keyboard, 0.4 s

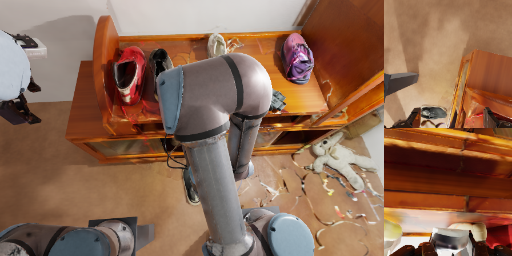R -22 719 383, -22 42 88, -97 0 -25, 43. L -372 429 250, -4 100 -1, -28 0 96, 87. Camera 1420, 2 91 41, 100 -2 0

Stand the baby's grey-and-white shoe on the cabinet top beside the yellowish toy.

R> d7 f4 w18 k1 e6 x39
